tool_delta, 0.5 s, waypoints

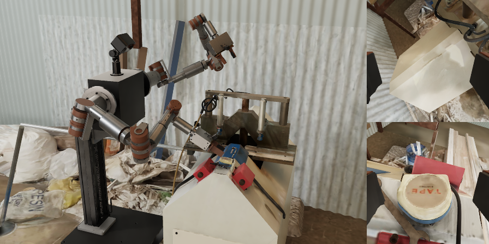R 170 687 1496, 83 51 -22, -15 -18 -97, 72. L 269 381 2126, 54 81 -23, -75 35 -56, 72. Camera 821, 0 34 94, 100 0 0

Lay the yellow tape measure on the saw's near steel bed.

R486498538497500499500 L500500500500500500500
